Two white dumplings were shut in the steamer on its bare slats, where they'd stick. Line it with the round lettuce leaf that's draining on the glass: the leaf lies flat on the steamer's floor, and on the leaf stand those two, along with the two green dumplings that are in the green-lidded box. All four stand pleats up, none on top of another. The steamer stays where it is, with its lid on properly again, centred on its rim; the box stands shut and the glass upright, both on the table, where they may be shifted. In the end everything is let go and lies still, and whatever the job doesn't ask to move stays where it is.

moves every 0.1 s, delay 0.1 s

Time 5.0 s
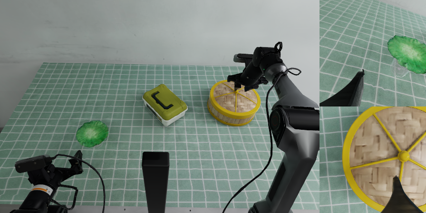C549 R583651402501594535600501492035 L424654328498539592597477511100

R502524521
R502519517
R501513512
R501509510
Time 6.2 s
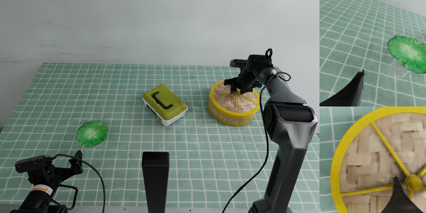C549 R584660409502593536600501492021 L424654328498539592597477511100

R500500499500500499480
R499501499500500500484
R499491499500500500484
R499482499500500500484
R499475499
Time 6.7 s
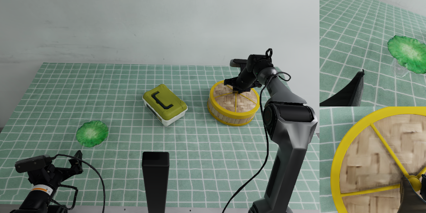C549 R584659409502593536600501492018 L424654328498539592597477511100

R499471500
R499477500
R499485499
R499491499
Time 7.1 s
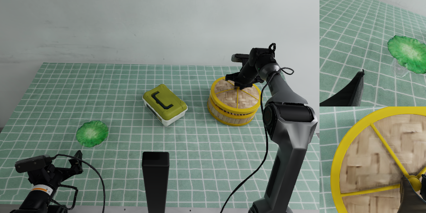C549 R584653409502593536600501492018 L424654328498539592597477511100

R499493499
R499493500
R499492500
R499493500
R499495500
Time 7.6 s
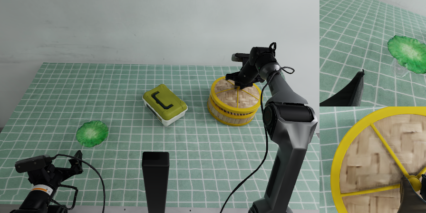C549 R584653409502593536600501492018 L424654328498539592597477511100

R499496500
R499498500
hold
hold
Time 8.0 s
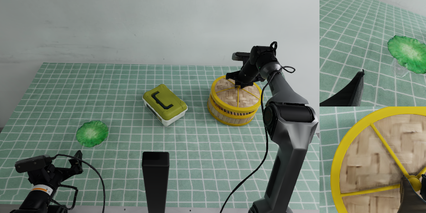C549 R584652409502593536600501492018 L424654328498539592597477511100

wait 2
R503497486500505500490
R506493472500510500490
R528492464500513500490
R549492463501514499490
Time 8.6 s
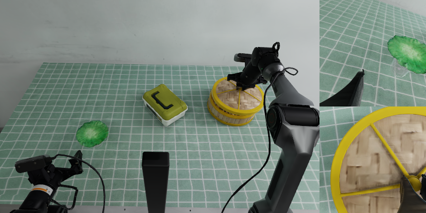C549 R587649400504593536598502483018 L424654328498539592597477511100

R567495465501513499490
R575499467500513499490
R575503469500511499490
R572507469500510500490
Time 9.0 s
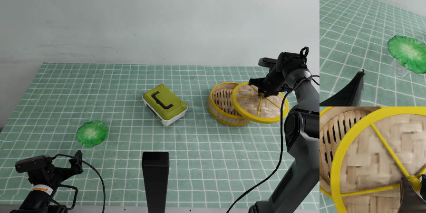C549 R608647389511593534595500469018 L424654328498539592597477511100

R569513467501509500490
R567518466501510500490
R554532461501511500490
R542542458501513500490
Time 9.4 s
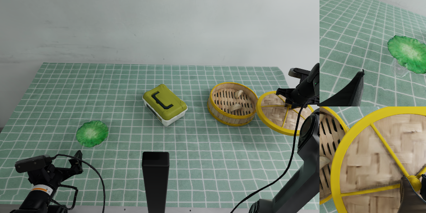C549 R631654375516593533590500456018 L424654328498539592597477511100

R513552461501512501490
R490555466501511500490
R483548478501508500490
R486539488501505500490
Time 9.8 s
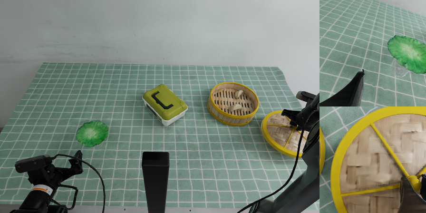C549 R630669363518594530584501446018 L424654328498539592597477511100

R494526497
R499519500
R500514500
R500512499
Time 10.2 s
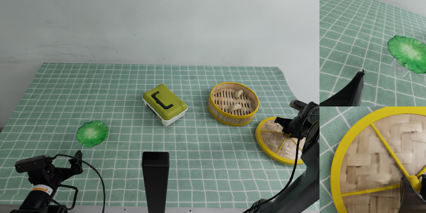C549 R629674363520593532583502445018 L424654328498539592597477511100

R499510498
R499509498
R499509498499500500518
R499509498499500500518
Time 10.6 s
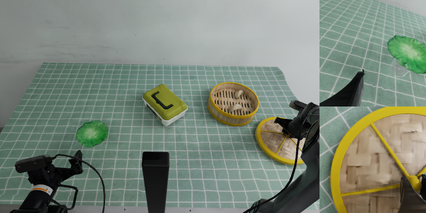C549 R629674363520593532583502445020 L424654328498539592597477511100

R499507498499500500514
R499506498
R497495495
R495484493
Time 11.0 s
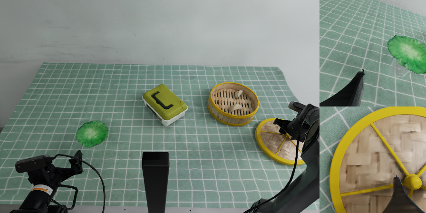C549 R629676363520593532583501445034 L424654328498539592597477511100

R493471489
R491461486
R492463488
R494466490
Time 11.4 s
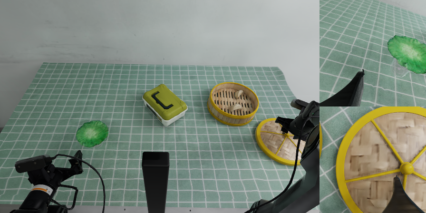C549 R626667359519593531583501445034 L424654328498539592597477511100

R496478495
R498486497
R499491499
R500493500
